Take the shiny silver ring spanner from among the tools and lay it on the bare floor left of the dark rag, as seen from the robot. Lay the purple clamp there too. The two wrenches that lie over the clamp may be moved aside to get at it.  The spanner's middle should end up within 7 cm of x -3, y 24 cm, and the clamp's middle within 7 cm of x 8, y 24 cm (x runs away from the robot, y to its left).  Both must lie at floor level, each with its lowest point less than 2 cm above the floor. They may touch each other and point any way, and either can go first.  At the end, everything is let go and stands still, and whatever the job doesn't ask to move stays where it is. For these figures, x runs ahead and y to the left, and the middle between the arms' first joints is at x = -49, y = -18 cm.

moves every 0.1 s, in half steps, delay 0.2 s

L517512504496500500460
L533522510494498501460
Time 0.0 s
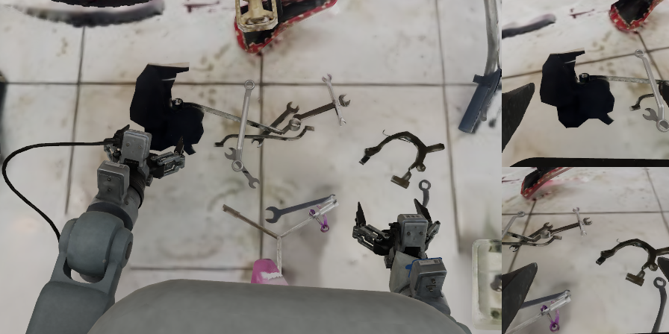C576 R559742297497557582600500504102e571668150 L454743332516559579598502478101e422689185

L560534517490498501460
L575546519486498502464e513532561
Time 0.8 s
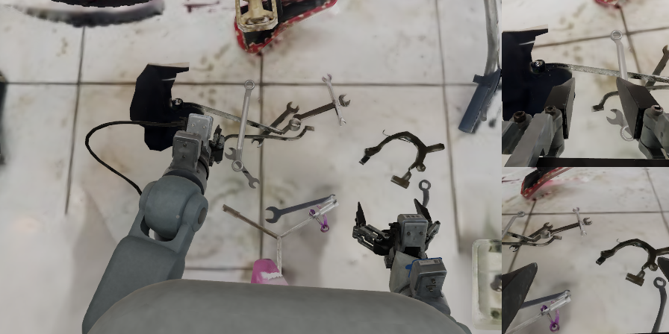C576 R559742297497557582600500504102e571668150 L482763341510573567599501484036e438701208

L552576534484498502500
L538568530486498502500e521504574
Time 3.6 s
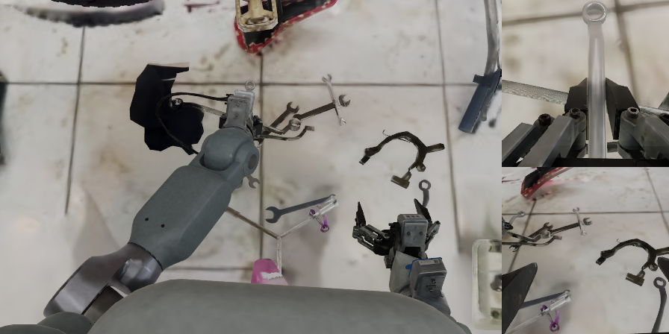C576 R559742297497557582600500504102e571668150 L496793359508581557599501485014e441701245

L505446507e465494512
L505474509
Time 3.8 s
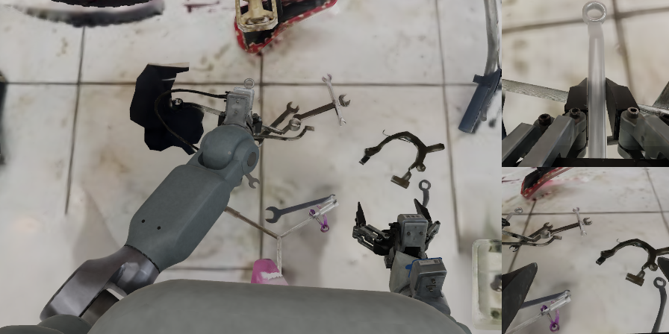C576 R559742297497557582600500504102e571668150 L495789358508582557599500486014e439701245

L508494501
L504496502
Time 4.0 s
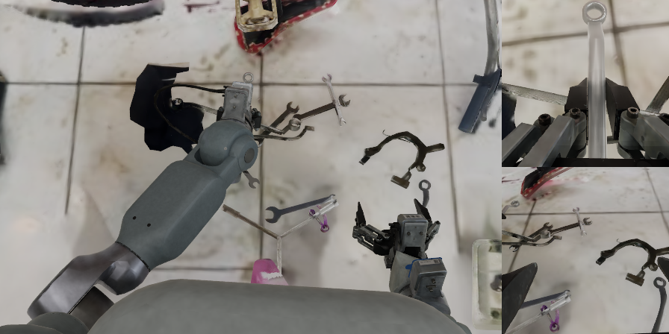C576 R559742297497557582600500504102e571668150 L496785359508581558599500485014e436700246

L502496502
L502496502
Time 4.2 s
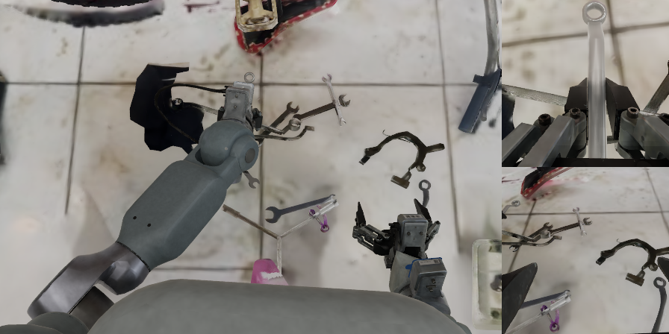C576 R559742297497557582600500504102e571668150 L496785359509581558599500485014e436700246

hold
hold
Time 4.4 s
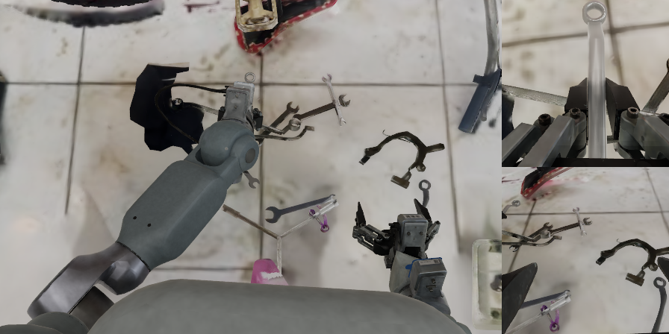C576 R559742297497557582600500504102e571668150 L496784359509581558599500485014e436700246

hold
L475494497
L451488494
L414484488500502500490
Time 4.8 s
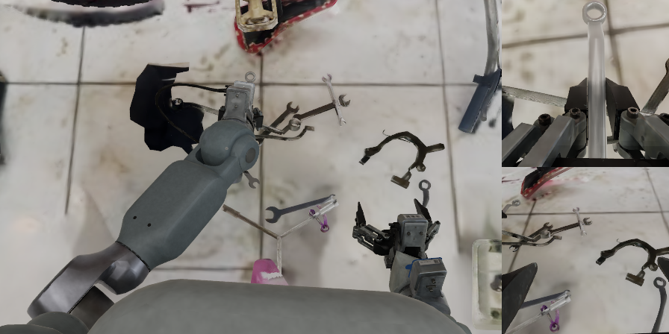C576 R559742297497557582600500504102e571668150 L495783359509581558599500485014e434700245

L397480484502504500490e388472487
L377482484502506500490e372460489
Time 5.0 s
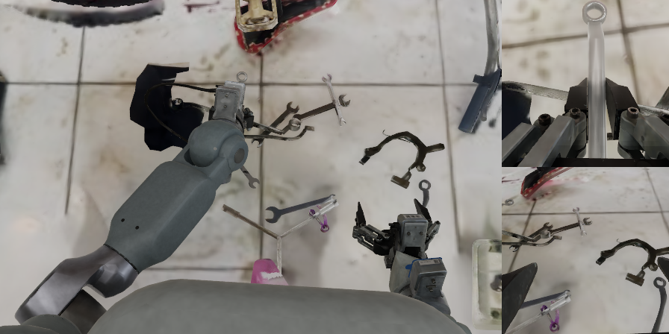C576 R559742297497557582600500504102e571668150 L487782358510581558599500484014e427699244

L377484482502508502490
L377490480502506500490
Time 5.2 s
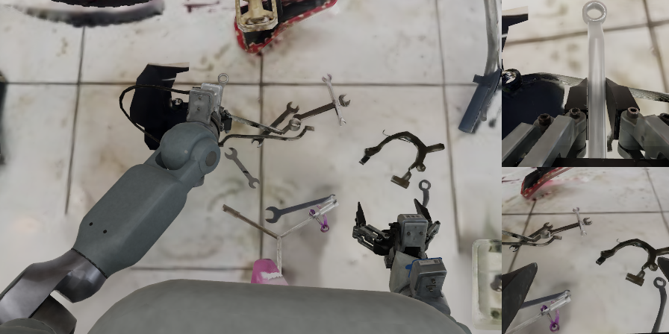C576 R559742297497557582600500504102e571668150 L477781357510581558599500483014e418697242

L375496481500506500490
L369500481500506500490e405436483
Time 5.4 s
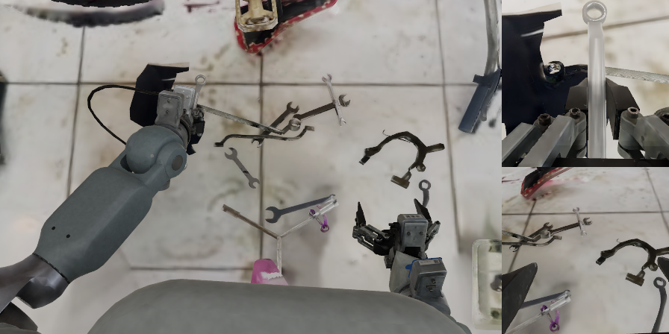C576 R559742297497557582600500504102e571668150 L461779355513580558598500479014e404691239

L371500483502506500490e412432484
L368508477500508502490
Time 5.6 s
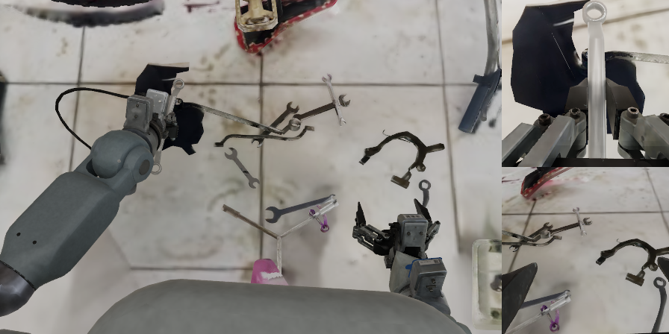C576 R559742297497557582600500504102e571668150 L448779353514580558597499477014e394684237

L368516473498506502490
L367530480498504502490
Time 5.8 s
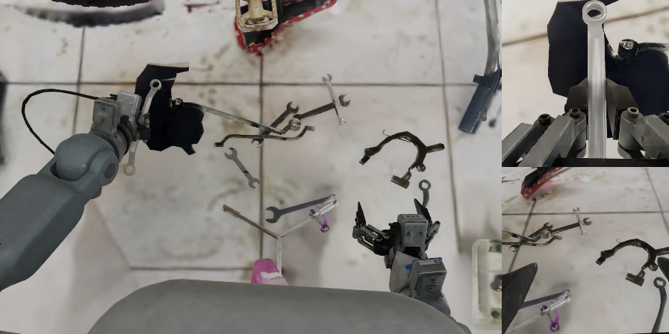C576 R559742297497557582600500504102e571668150 L436779351517580558596500473014e386678236

L373542483500504502490
L401554483
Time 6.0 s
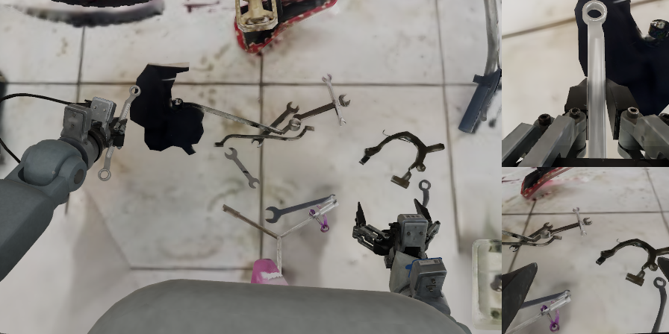C576 R559742297497557582600500504102e571668150 L426780350517580558596500472014e382674235

L427564482
L467554490
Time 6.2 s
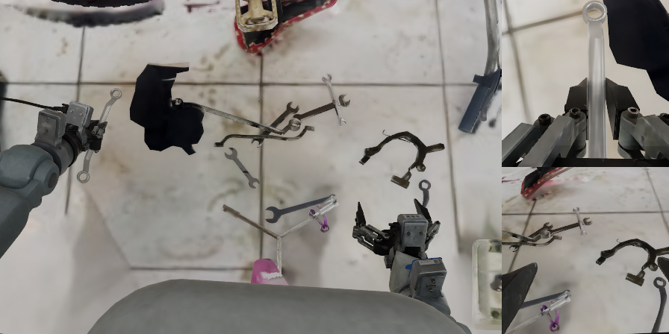C576 R559742297497557582600500504102e571668150 L412785349518579558595501470014e380671235

L477542495
L488530499
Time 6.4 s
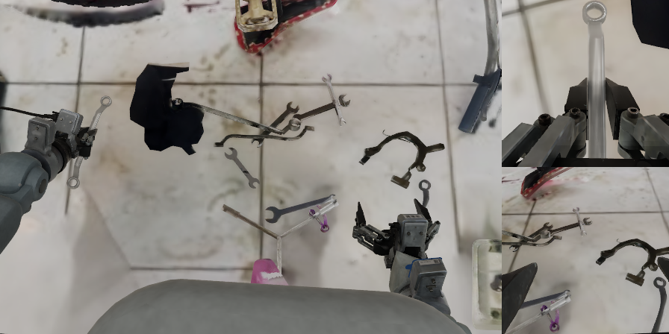C576 R559742297497557582600500504102e571668150 L409791347518580558595501470014e381673235

L492524497
L496512498
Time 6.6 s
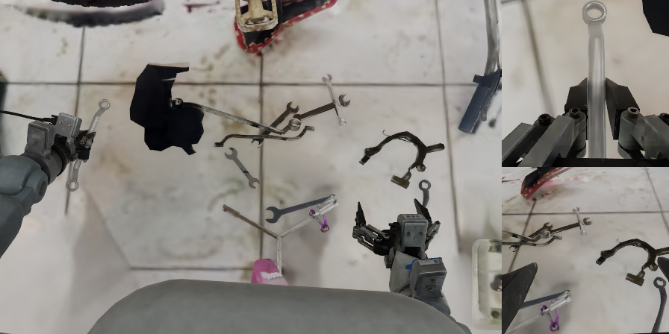C576 R559742297497557582600500504102e571668150 L408794347517580558595501470014e382674236

L496506498
hold
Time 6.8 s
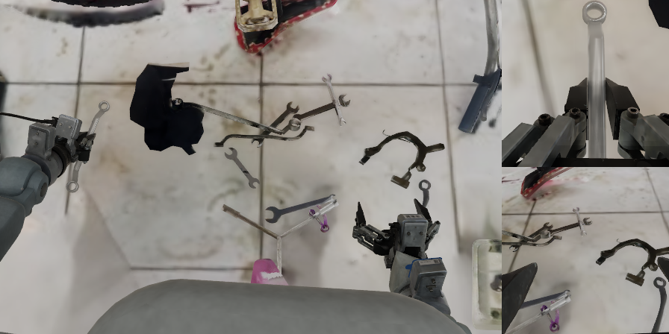C576 R559742297497557582600500504102e571668150 L408795347517580558596501471014e383675236

hold
hold
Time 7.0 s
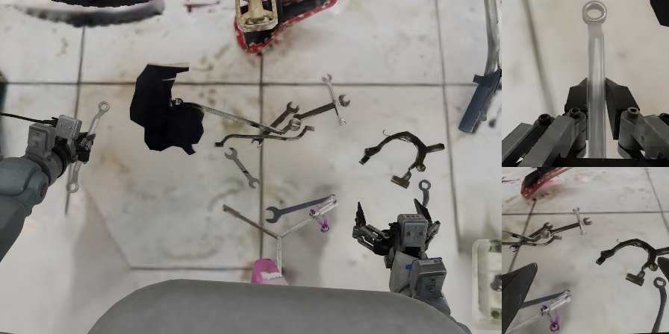C576 R559742297497557582600500504102e571668150 L407795347517580558596501471014e383675236

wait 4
L500500500500500500514
L500500500500500500514
L500500500500500500511
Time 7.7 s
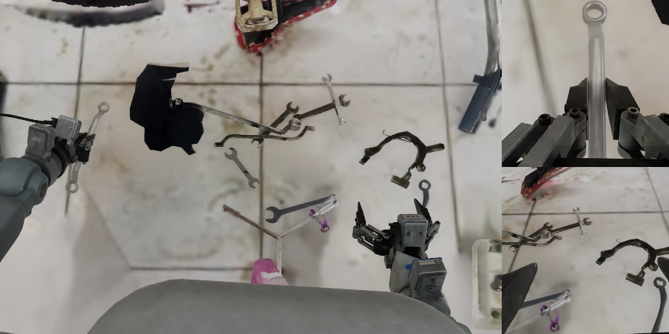C576 R559742297497557582600500504102e571668150 L407796347517580558596501471015e383675237

hold
hold
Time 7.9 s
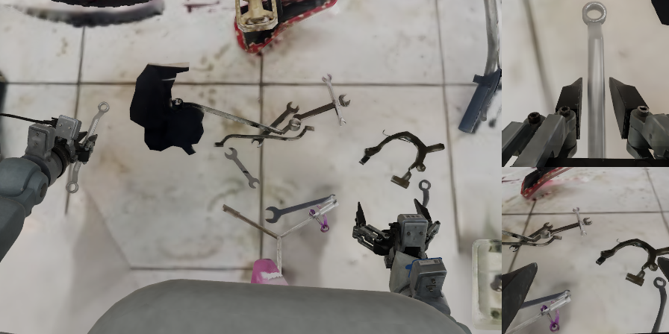C576 R559742297497557582600500504102e571668150 L407796347517580558596501470026e383675237

hold
hold
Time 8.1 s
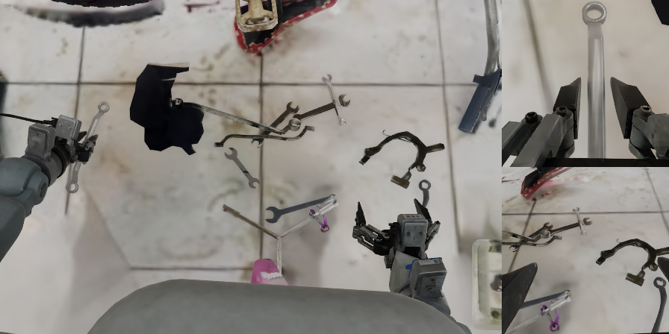C576 R559742297497557582600500504102e571668150 L407796347517580558596501470026e383675236

L502478500
L502458500
R516500498 L514428496498498498500
R534500498e539488503 L529412489496496498500
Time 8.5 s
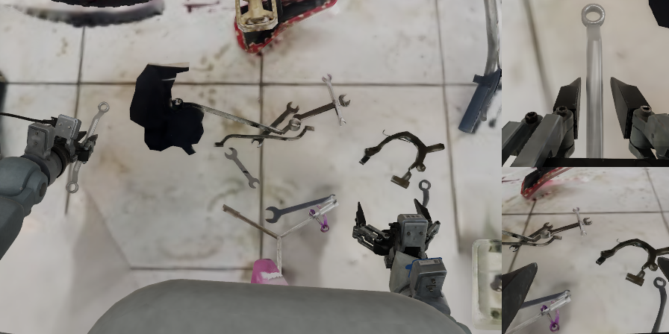C576 R559742297497557582600500504102e571667150 L407792347517580558596501471026e381672235

R558502495e549482502 L572416475494492497500
R570502492 L604434460489488495500
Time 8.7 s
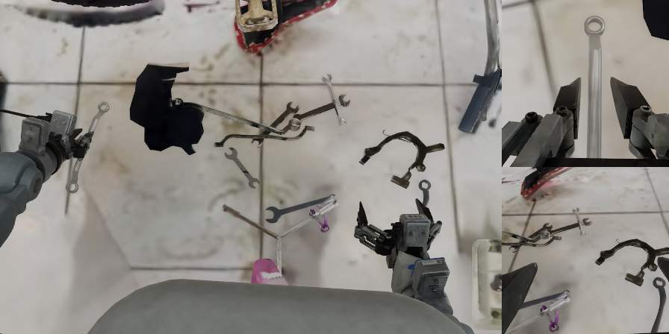C576 R562742297496557582600501504102e574666150 L408783346515581556596500473026e378669233

R587504490 L629464449487488493500
R600502490 L629482451487488493500
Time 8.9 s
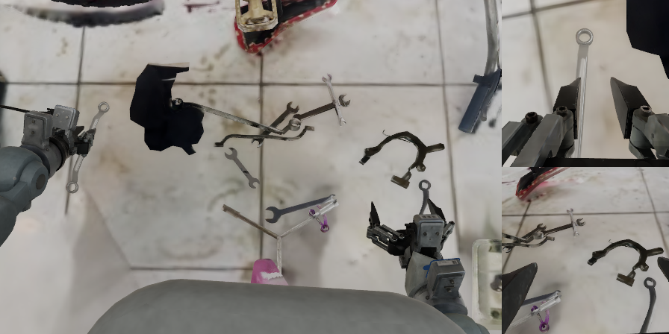C576 R569742296496557582600501504102e579664150 L417777342513584553598499479026e377668230

R604504490 L633494446487488493500
R600504490 L625494449489486495500
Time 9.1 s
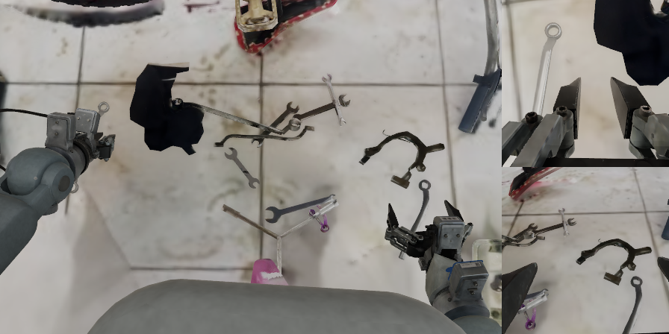C576 R578742295496557582600501504102e582662150 L429775337511586549599496485026e380672228

R582504492 L625496447487486495500e551550502
R566502492 L623496447487486495500e552544512
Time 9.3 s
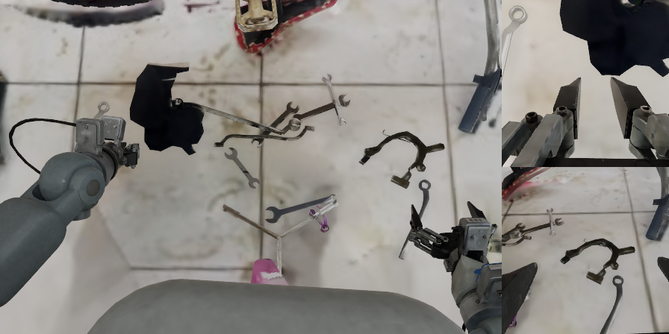C576 R588742295496557582600501504102e585660151 L441775332509588547599495490026e385678227

R546502495 L623494451487486495500
R538504496 L627498447487486493500
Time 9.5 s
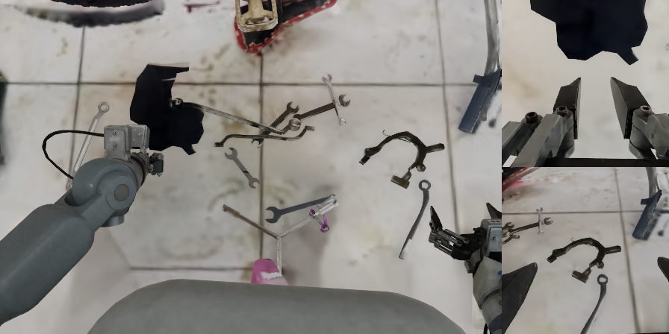C576 R594742294496557582600500504102e588659151 L453775326507590543600494497026e392684227

R520502498 L623498447487486495500e572546514
R508500499 L620498445485486496500e571540522
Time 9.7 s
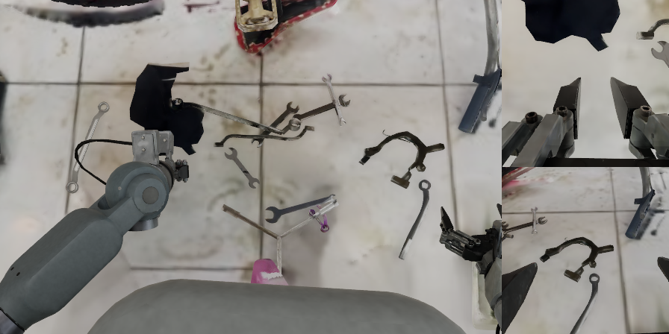C576 R598742294497557582600500504102e589659151 L466775321506592539600492503026e399689227

R502500498 L621496449488488497500
L621500447487486495500
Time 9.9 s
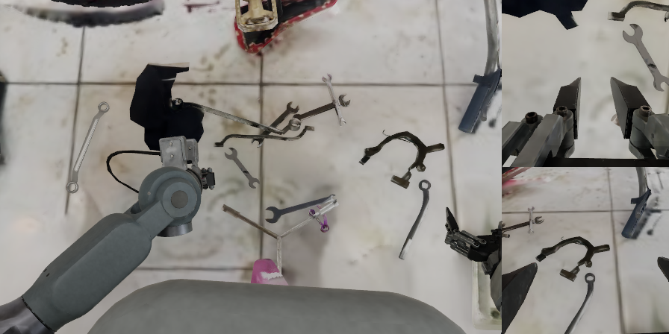C576 R599742294497557582600500504102e589659151 L474775316505594535599491509026e406693228

L618504444485486496500
L614504446486486498500e588524516
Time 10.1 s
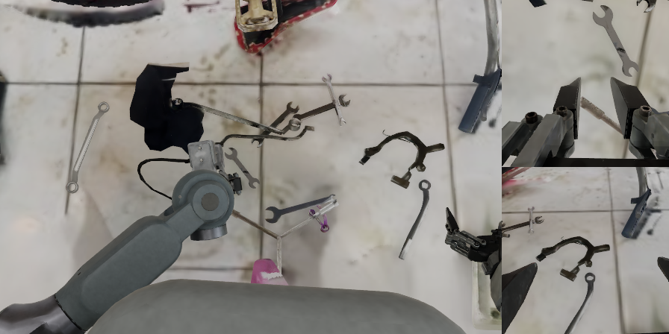C576 R599742294497557582600500504102e589659151 L490775310505595530598490516026e418698229

L616508446486486498500e587518522
L613510448486486498500
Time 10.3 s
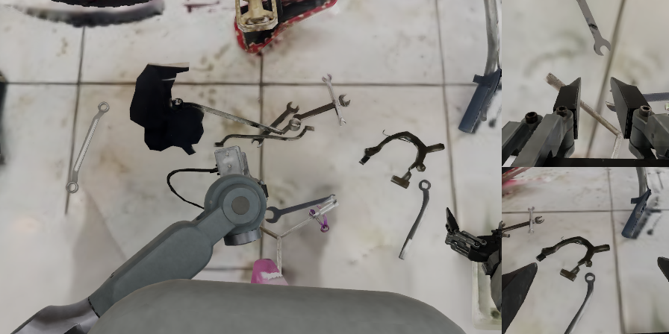C576 R599742294497557582600500504102e589659151 L502775304504597525597490523026e428701230

L612520444486486498500
L608526445486486500500
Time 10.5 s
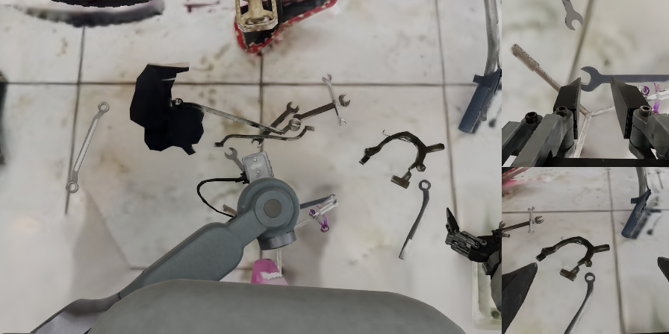C576 R599742294497557582600500504102e589658151 L515775299504598521595490528026e438703231

L591532451486488500500e554496550
L574536461490490499500e515488597
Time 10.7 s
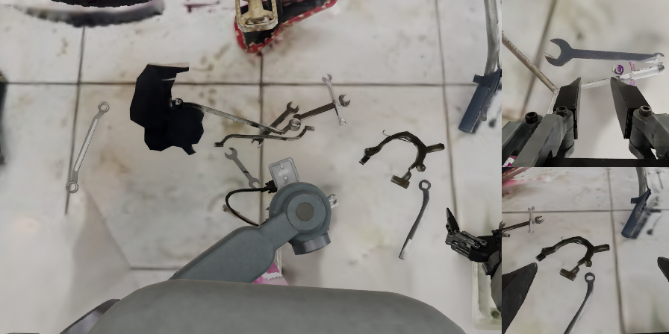C576 R599742294497557582600500504102e589658151 L527777294504599516593490534026e447703232

L542534483496496504500
L529528487
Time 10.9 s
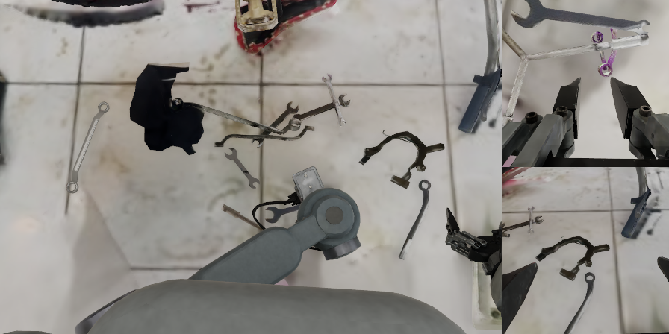C576 R599742294497557582600500504102e589658151 L536780289506599512591490540026e451702239

L515516492
L502506500
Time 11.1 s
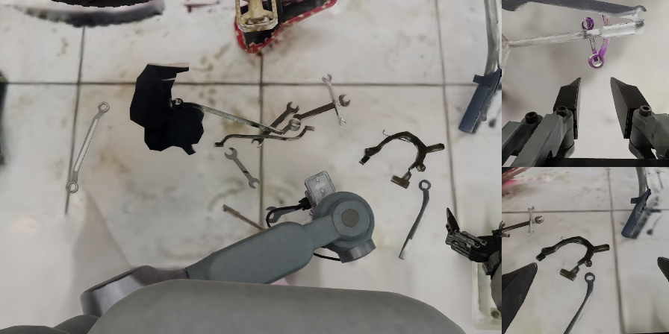C576 R599742294497557582600500504102e589658151 L539783288504599511591492540026e452701246

hold
hold
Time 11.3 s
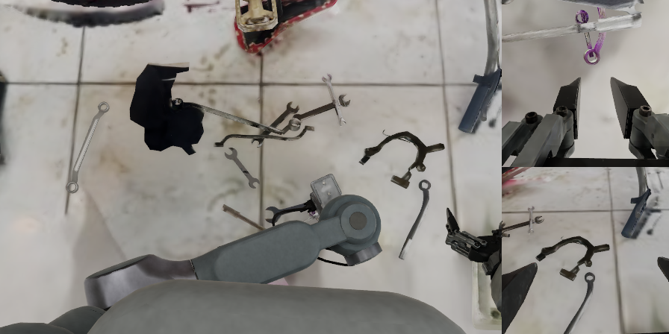C576 R599742294497557582600500504102e589658151 L540784288504599512591492540026e452700248

hold
hold
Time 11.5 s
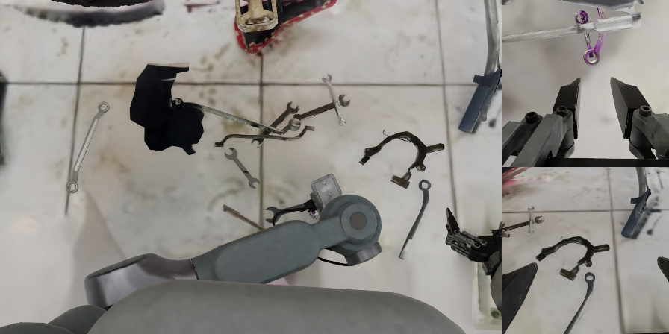C576 R599742294497557582600500504102e589658151 L540784288504599512592492539026e452700249

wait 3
L497518508500498500500
L494536519498496500500
L490548517
L492548515500496502500
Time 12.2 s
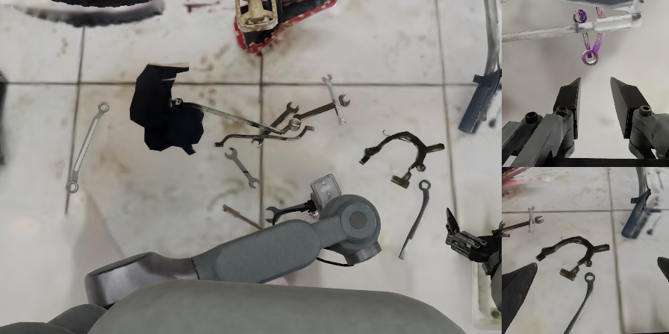C576 R599742294497557582600500504102e589658151 L540787289504599511591492541026e452700251

L493540507e501486540
L493530505e502486536
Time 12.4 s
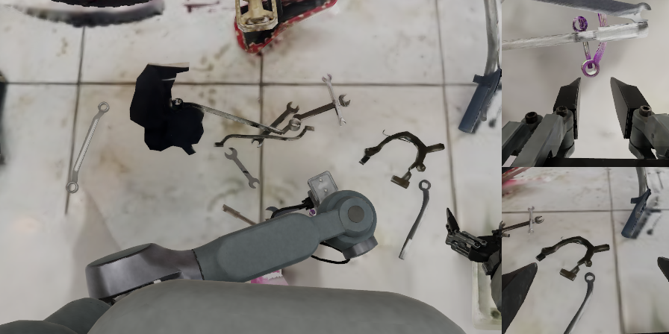C576 R599742294497557582600500504102e589658151 L540792290504599510590492542026e452698254

L495520507
L496516502
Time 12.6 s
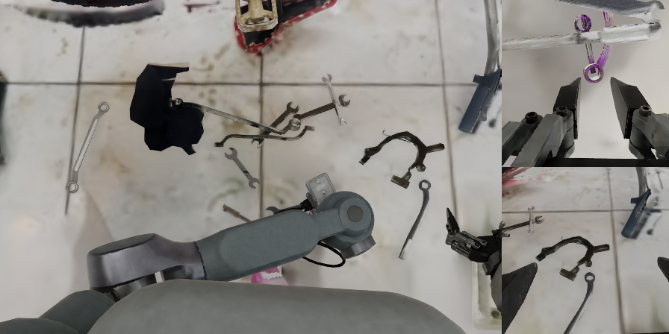C576 R599742294497557582600500504102e589658151 L539795291504599510590492543026e452697257

L502508500500500502474
L504502498500500500474e503496512
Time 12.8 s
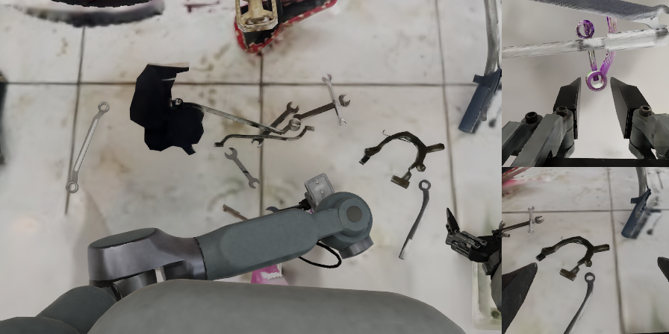C576 R599742294497557582600500504102e589658151 L538797291503599511590492543026e452697259

L502498504502502500482e502502498
L504498498500500500482
